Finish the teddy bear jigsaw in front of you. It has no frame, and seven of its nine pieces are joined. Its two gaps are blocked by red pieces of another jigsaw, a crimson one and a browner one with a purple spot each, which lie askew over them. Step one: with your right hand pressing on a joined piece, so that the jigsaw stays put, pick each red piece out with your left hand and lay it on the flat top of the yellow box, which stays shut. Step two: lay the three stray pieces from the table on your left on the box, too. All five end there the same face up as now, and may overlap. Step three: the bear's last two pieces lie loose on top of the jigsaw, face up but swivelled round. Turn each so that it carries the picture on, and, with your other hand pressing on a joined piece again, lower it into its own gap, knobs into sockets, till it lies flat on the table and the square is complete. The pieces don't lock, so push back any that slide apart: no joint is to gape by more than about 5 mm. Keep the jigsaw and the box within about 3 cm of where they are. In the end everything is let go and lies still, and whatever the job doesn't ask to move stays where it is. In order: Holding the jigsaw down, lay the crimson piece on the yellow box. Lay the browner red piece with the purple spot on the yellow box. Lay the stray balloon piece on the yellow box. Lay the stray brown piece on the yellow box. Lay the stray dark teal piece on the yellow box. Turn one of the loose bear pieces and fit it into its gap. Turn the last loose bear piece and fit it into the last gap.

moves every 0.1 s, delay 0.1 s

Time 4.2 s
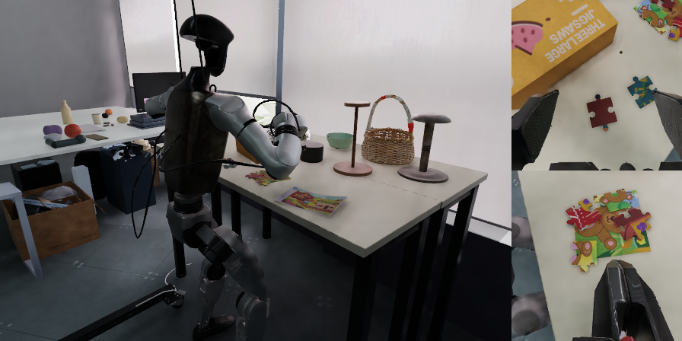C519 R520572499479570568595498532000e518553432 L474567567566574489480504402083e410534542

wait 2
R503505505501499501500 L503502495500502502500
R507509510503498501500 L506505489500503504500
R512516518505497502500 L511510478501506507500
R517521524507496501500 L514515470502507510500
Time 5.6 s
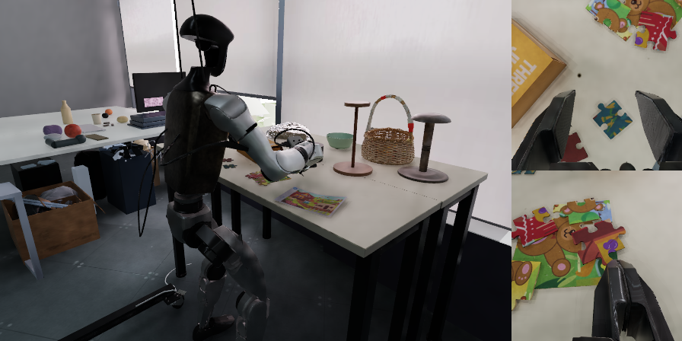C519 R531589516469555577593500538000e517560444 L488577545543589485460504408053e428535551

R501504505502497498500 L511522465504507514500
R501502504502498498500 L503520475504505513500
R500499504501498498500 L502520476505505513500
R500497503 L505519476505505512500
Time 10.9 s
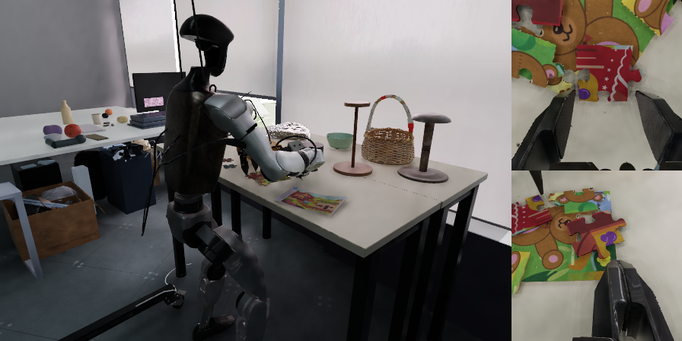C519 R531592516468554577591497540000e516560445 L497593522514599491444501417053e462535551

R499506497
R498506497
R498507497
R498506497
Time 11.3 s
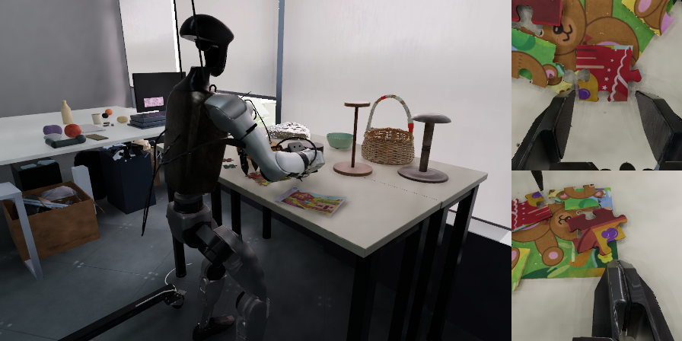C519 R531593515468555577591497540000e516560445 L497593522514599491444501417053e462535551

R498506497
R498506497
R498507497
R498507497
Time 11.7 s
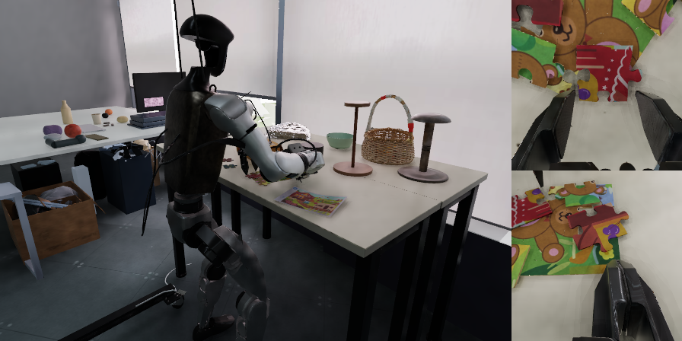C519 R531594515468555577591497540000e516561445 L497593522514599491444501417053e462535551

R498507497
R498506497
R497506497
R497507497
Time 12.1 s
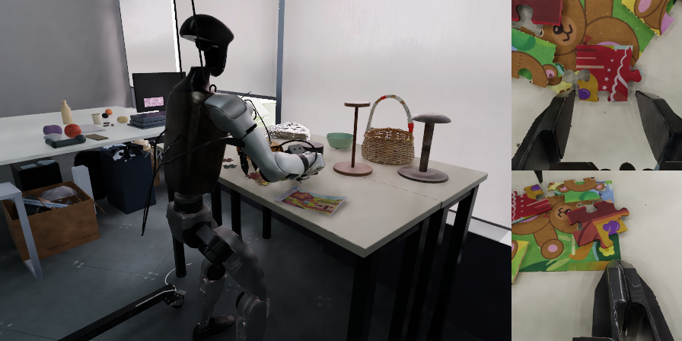C519 R531595514468554577591496541000e516561445 L497593522514599491444501417053e462535551

R497508497
R497508496
R500500500500500500500
hold
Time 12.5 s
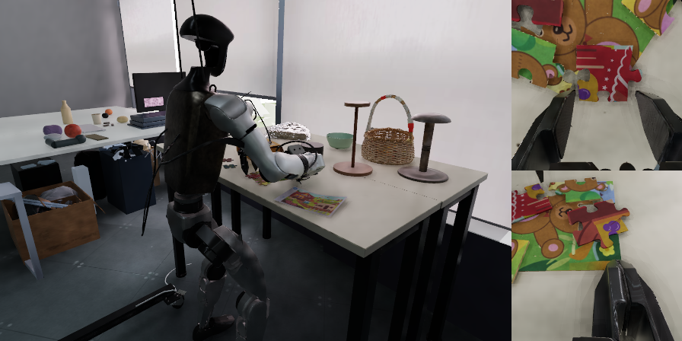C519 R531595514468554578591496541000e516561444 L497593522514599491444501417053e462535551

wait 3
L498502501501500499500
L497503503
L497504502
L498504501
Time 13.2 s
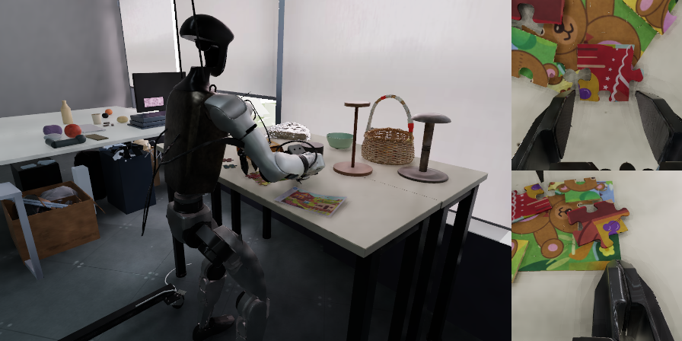C519 R531595514468554578591496541000e516561445 L497594523515599492444502417053e462535551

L498504500e500495501
L498504500e500494501
L498504500
L497505499
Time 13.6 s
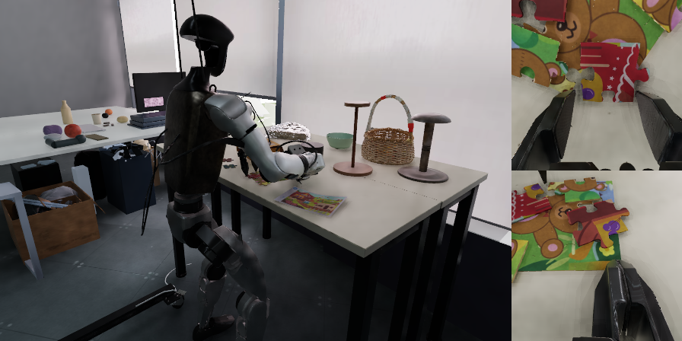C519 R531595514468554578591496541000e516561445 L497595523515599492444502417053e462534551

L499504500
L499504500
L498504500
L498505500
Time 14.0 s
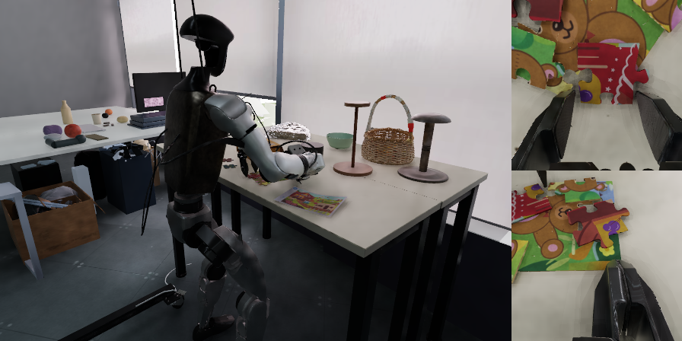C519 R531595514468554578591496541000e516561445 L497596523516598492443503418053e462534551

L498505499
L500500500
hold
hold
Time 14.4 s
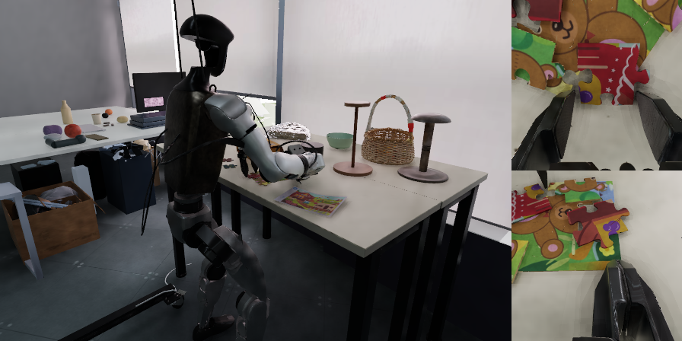C519 R531595514468554578591496541000e516561445 L497596523516598492443502418053e462534551

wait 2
R500501499500500500508 L499501500
L498502500
L498502500500500500495
L498502500500500500495
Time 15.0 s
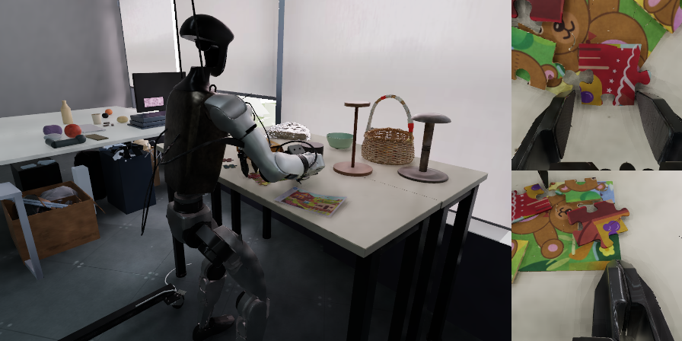C519 R531595514468554578591496541000e515561444 L497596523515598492444502418051e462534551

L498502501500500500495
L498502501501500500495
L498502501501500500495
L498502501501500500495
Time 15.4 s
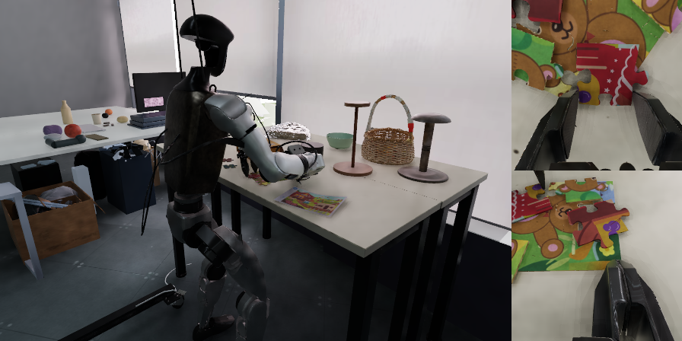C519 R531595514468554578591496541000e515561444 L497596523516598492443502418046e462534551

L498502501500500500495
L498502501500500500495
L500501501500500500508
L501499501
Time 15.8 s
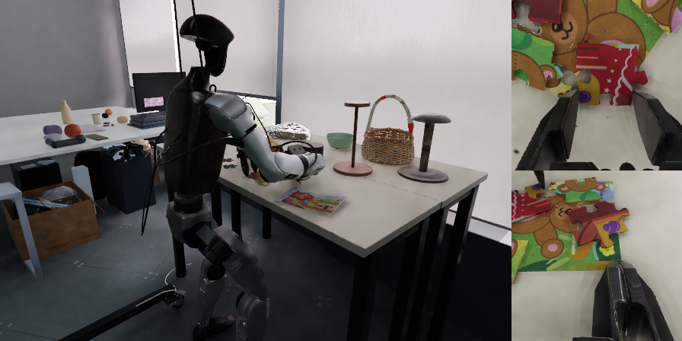C519 R531595514468554578591496541000e515561444 L497596523516598492443502418046e462534551

L502497501
L503494501
L503490500
L502487500
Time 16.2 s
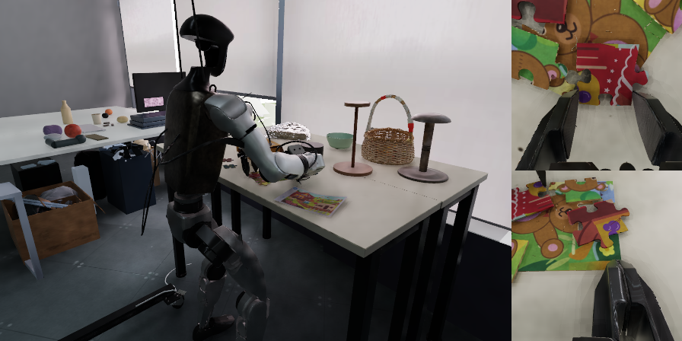C519 R531595514468554578591496541000e515561444 L498594523516598492443503418046e462533551

L501478509500496500500
L502470518500493500500e492473506
L502469519499492500500e491472506
L501472521499491500500
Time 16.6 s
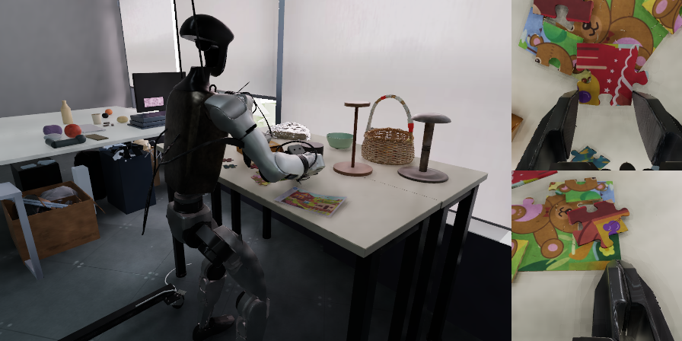C519 R531595514468554578591496541000e515561444 L499584528517598495448505415046e461527552

L500475524498490501500
L502472528499489501500
L504479520499492500500
L505486525500490499500
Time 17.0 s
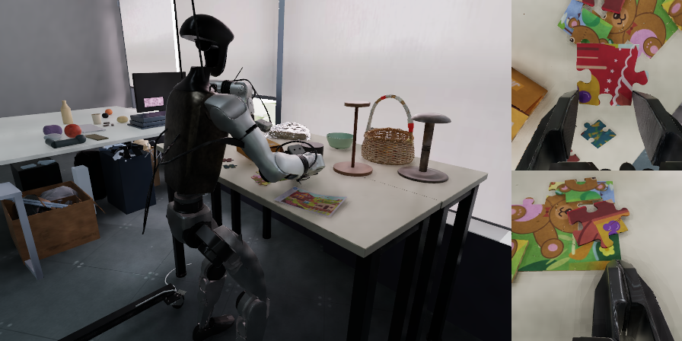C519 R531595514468554578591496541000e515561444 L499576536516599495458502409046e458519553

L505489533500487499500e493486500
L506490532501488499500e494485499
L506495534501488499500
L504501537500486500500
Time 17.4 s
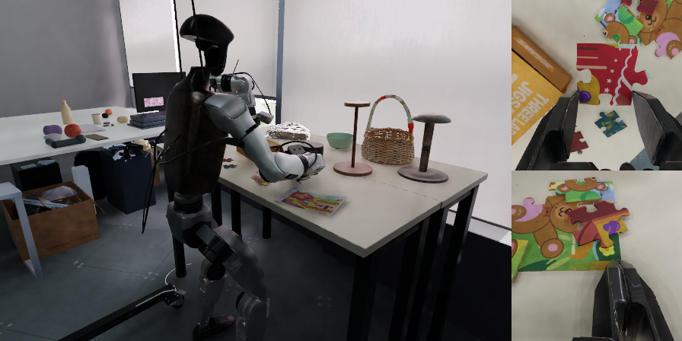C519 R531595514468554578591496541000e515561444 L501573545516599496470501405046e456516553

L505499534501488499500
L506498536501488499500
L506498539501487499500
L505498534502488499500
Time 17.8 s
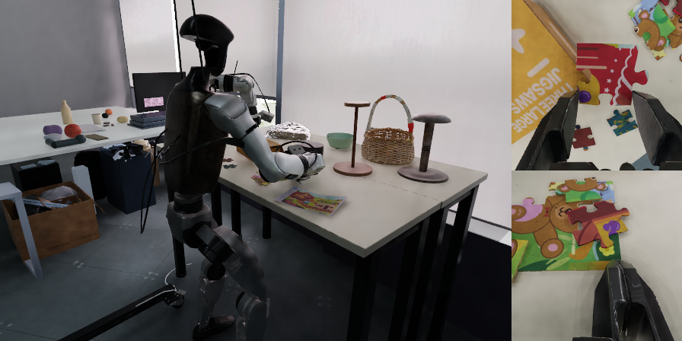C519 R531595514468554578591496541000e515561444 L502573556517599498485500401046e457515553

L505499533502489499500
L505499531501489499500
L505498532502489499500
L502498526502492499500
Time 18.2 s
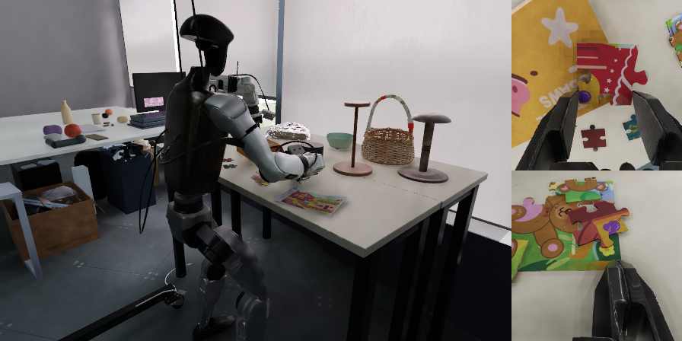C519 R531595514468554578591496541000e515561444 L504574566517599500498500400046e460516552

L501501521502494499500
L501503517502495499500
L501505515502495500500
L500506513501496500500
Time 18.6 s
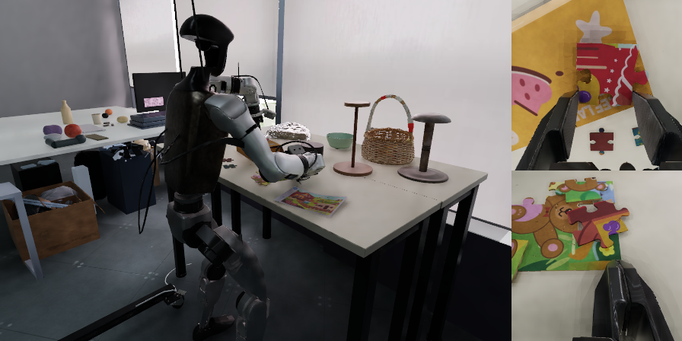C519 R531595514468554578591496541000e515561444 L505575571518598501504501400046e462517552

L499505513501496500500
L499504512501497500500
L499505510
L498507508
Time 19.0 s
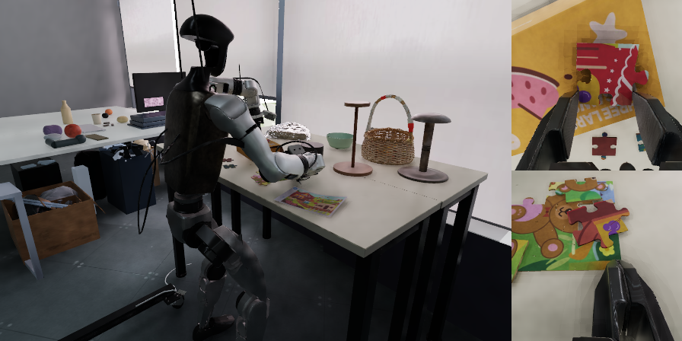C519 R531595514468554578591496541000e515561444 L506577573518598501506500400046e463518551

L497505506
L498502505
L499500504
L499500504
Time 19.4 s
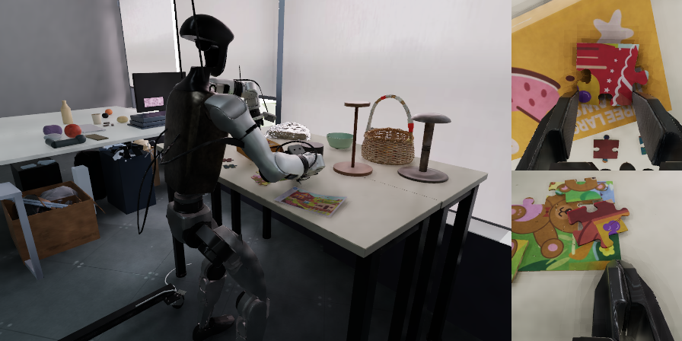C519 R531595514468554578591496541000e515561444 L505578573518598501507500400046e464519551

L498500504
L498500504
L498500504
L498500504
L498499504
L499499503
L499500503
L499500504
L498500503
L498500503
L498500502
L499500502
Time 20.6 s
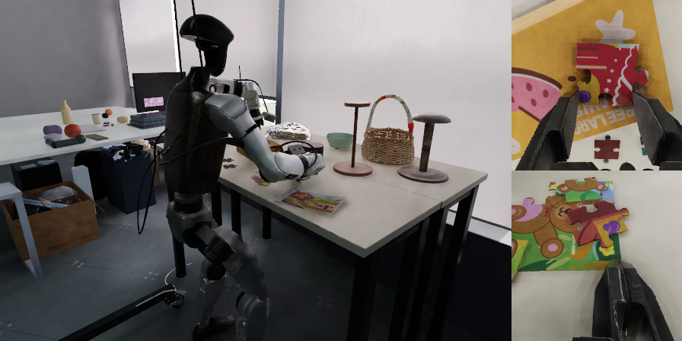C519 R531595514468554578591496541000e515561444 L505578574518598502507501400046e464519551

L499500502
L499500502
L499500503
L498500503
L499500502
L499500502
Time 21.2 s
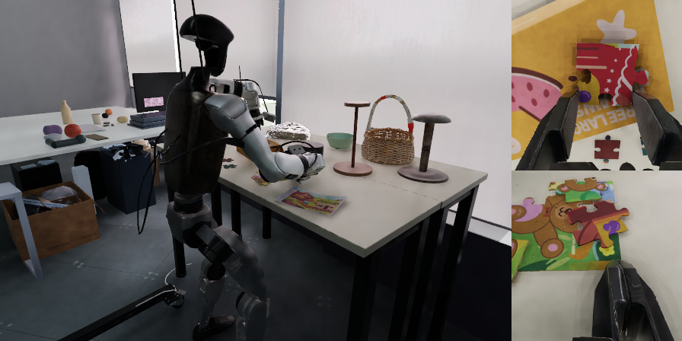C519 R531595514468554578591496541000e515561444 L505578574518598502507501400046e464519551

L499500502
hold
L499500502
L499502502
L499504501
L499504501501500500514
L500502500500500500513
L501500499500500499507
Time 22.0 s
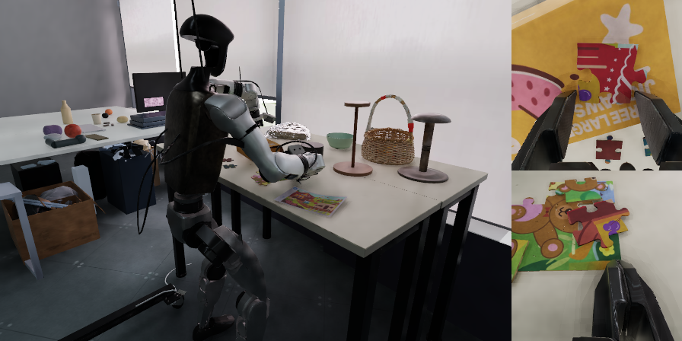C519 R531595514468554578591496541000e515561444 L505579574517598503507502400058e464520551

hold
hold
hold
L500496501
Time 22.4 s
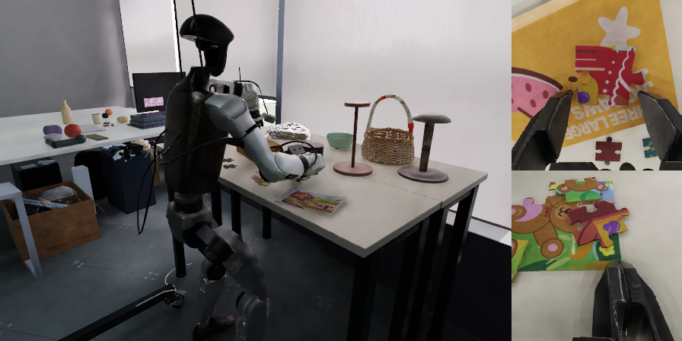C519 R531595514468554578591496541000e515561444 L505579574518598503507502400058e463520551

L499492500
L502485491500504499500
L506481483500508497500
L511487470499513495500
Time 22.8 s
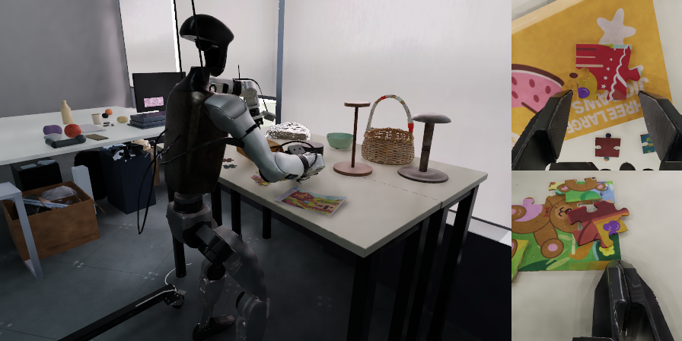C519 R531595514468554578591496541000e515561444 L505575572519598502504502400058e462518552

L514494461499516493500
L513497465499515494500
L513498463498515494500
L515498462498516493500
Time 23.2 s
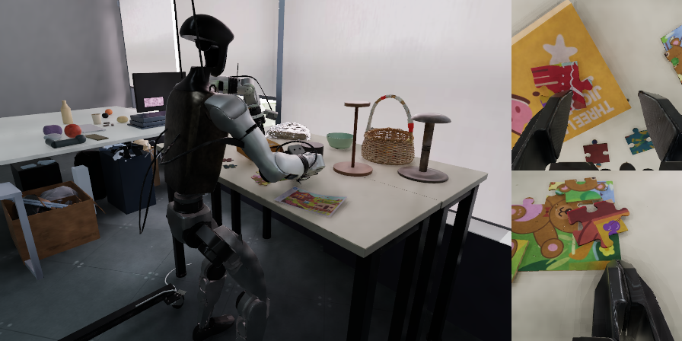C519 R531595514468554578591496541000e515561444 L509574561525597498487501401058e459517553

L514498464498515493500
L514498464498515493500
L515498462497516493500
L514498465497515493500
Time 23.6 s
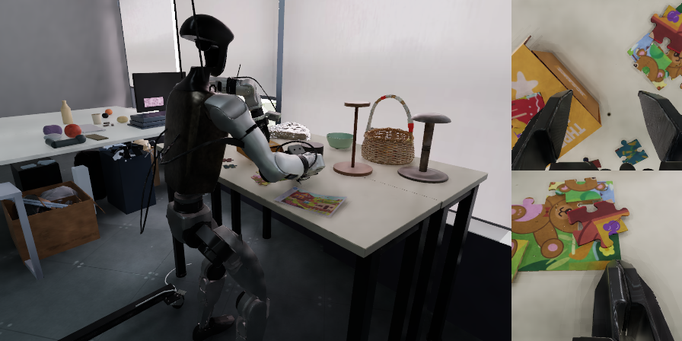C519 R531595514468554578591496541000e515561444 L513574549531595491469500405058e459518553

L514503464496515493500e506513499
L514508463496516493500e508517499
L515508465497515493500
L516509469497514493500
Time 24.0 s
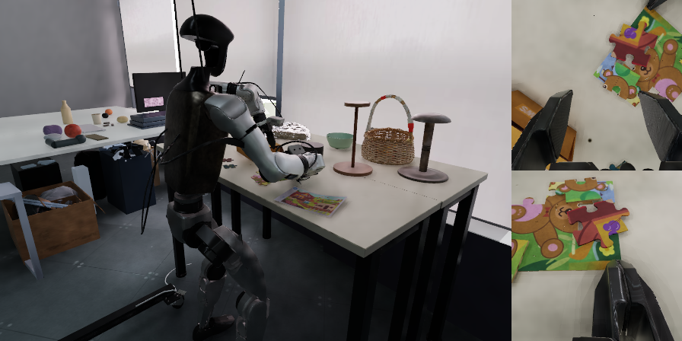C519 R531595514468554578591496541000e515561444 L517578537534592480453498412058e461523552

L515516468497514494500
L514519470497513494500
L510515479498510495500
L508513486498507496500
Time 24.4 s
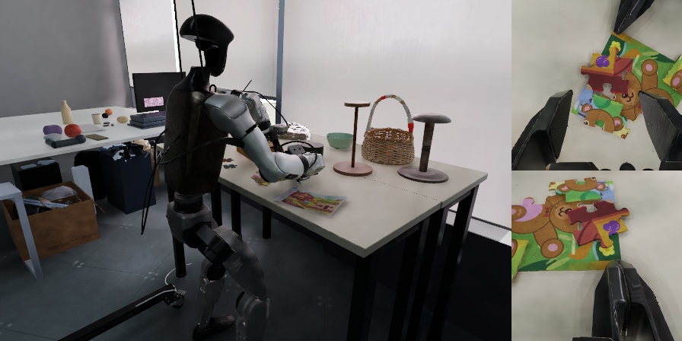C519 R531595514468554578591496541000e515561444 L521584526535589471440498420058e465528551

L507513488498506497500
L506513488498506497500
L506510490499505497500
L505508492499504498500
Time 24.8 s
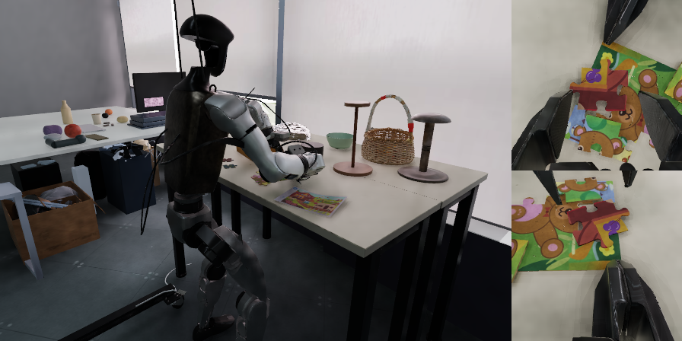C519 R531595514468554578591496541000e515561444 L522589522535588467435498424058e467531549

L504506493499503499500
L503505494499503499500
L502506495
L502507496
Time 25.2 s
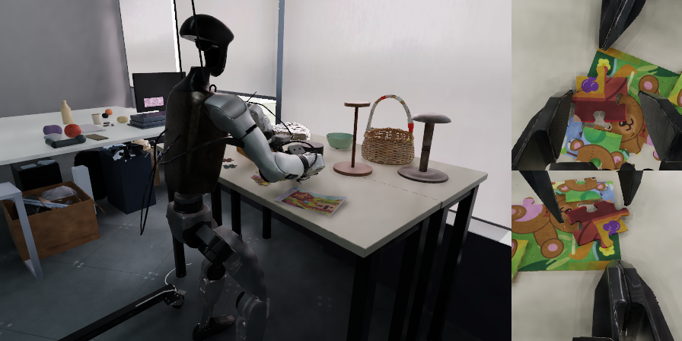C519 R531595514468554578591496541000e515561444 L523591521535587466433498426058e468533548

L502507497
L502503498
L502501498
L501499498
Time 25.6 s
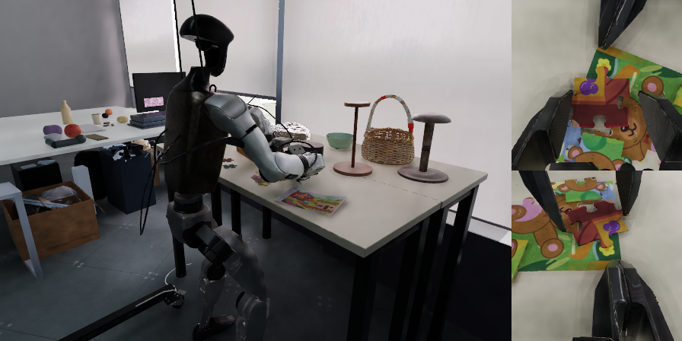C519 R531595514468554578591496541000e515561444 L523593520535587466433498426058e468534548

L501499498
L501499498
L501499498
L501499498
L501499498
L501499498
L501499498
L501499498
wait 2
L503501498
L505503498500500499500
L504503499
L502503501
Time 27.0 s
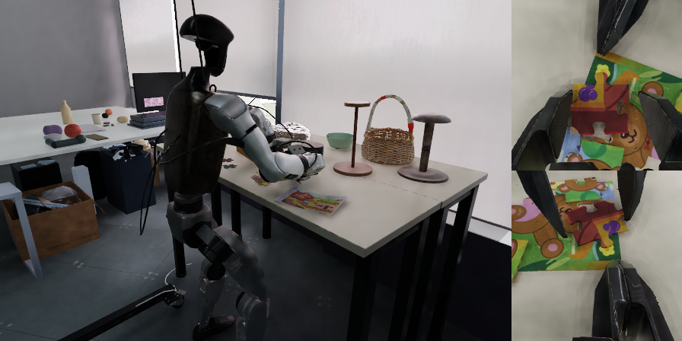C519 R531595514468554578591496541000e515561444 L524594519535587465432498427058e469535547

L501503501
L500503501
L500504500
L499504500
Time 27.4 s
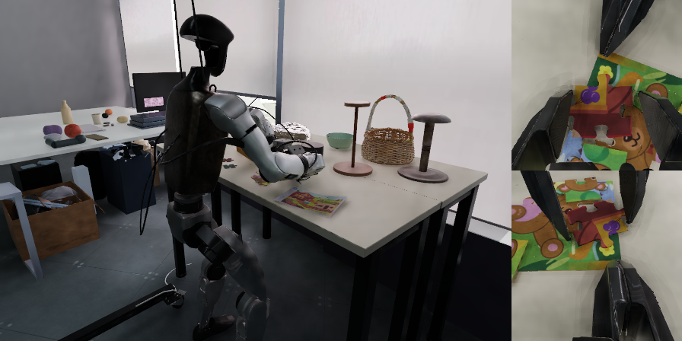C519 R531595514468554578591496541000e515561444 L525594519536586465432498426058e469535547

L499504501
L499504501
L500504501
L500504501
